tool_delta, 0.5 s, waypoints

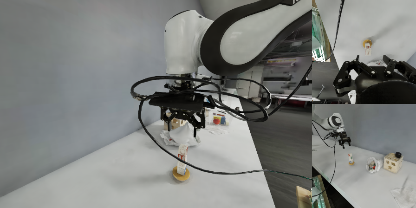R 98 179 377, 12 97 22, -88 0 48, 87. Camera 391, 0 19 98, 100 -2 0

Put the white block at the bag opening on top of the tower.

done
